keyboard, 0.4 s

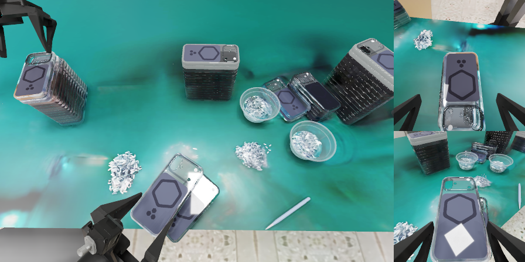R -82 358 21, 52 46 72, 81 0 -58, 70. L -403 310 366, 10 69 -72, -99 0 -14, 99. Camera 512, -1 90 44, 100 1 0

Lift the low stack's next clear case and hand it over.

R> f1 s1 x5 L> r4 w1
